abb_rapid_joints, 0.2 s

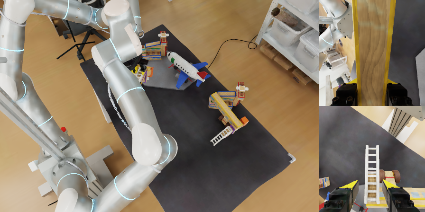R joints 24 -66 42 81 -62 -13 -133, 527 76 282, 10 -12 -99, -57 81 -16, 46. L joints -27 -40 39 94 -22 16 -118, 555 147 194, -33 -67 -67, 66 34 -66, 31. Camera 181 -611 1260, 28 41 -87, 83 -56 0
T_ROB_R: MoveAbsJ [24.2,-65.7,42.0,81.2,-62.5,-12.8,-132.9], vmax, fine, tool0;
T_ROB_R: g_MoveTo 45.5;
T_ROB_L: MoveAbsJ [-27.4,-40.4,38.6,94.1,-22.0,15.8,-118.3], vmax, fine, tool0;
T_ROB_L: g_MoveTo 31.3;

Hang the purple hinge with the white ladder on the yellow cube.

T_ROB_R: MoveAbsJ [26.2,-65.5,42.8,78.4,-61.6,-14.6,-133.6], vmax, fine, tool0;
T_ROB_R: g_MoveTo 46.9;
T_ROB_L: g_MoveTo 0.0;
